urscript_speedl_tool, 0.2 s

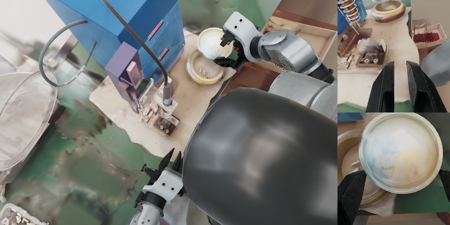R 144 670 314, -50 79 35, 60 2 80, 78. L 18 662 48, 39 33 86, 87 18 -46, 12. Camera 718, 0 98 22, 100 0 0

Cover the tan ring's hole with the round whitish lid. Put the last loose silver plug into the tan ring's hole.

speedl(in_tool([-0.034, -0.124, -0.025, 0.37, 0.03, -0.44]), a=5) # right
rq_move(23) # right
speedl(in_tool([0.000, 0.000, 0.000, 0.00, 0.00, 0.00]), a=5) # left
rq_move(219) # left
